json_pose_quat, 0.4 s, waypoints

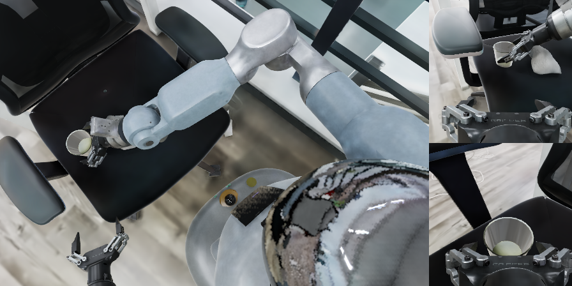R 531 247 503, 47 60 -64, 79 -62 0, 98. L 300 320 568, 78 -24 -58, -29 -96 0, 104. Camera 138 57 1385, 16 -13 -98, -63 -78 0
{"right": {"position": [0.531, 0.247, 0.503], "rotation": [0.185, -0.814, -0.397, -0.381], "gripper": 0.098}, "left": {"position": [0.300, 0.320, 0.568], "rotation": [0.067, 0.878, -0.132, 0.454], "gripper": 0.104}}

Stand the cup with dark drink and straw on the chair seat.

{"right": {"position": [0.519, 0.231, 0.524], "rotation": [0.184, -0.815, -0.395, -0.382], "gripper": 0.099}}
